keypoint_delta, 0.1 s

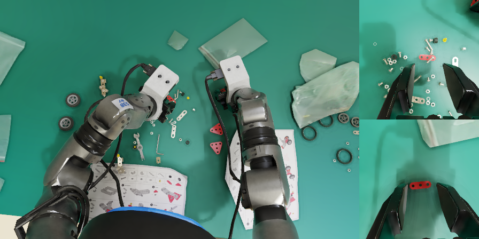R 114 711 286, -20 82 53, 94 1 34, 38. L -33 683 251, 35 83 44, 78 0 -62, 37. Camera 723, 0 96 28, 100 0 0

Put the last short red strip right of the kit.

R502481496496500500505500502 L505507507496501502503501496
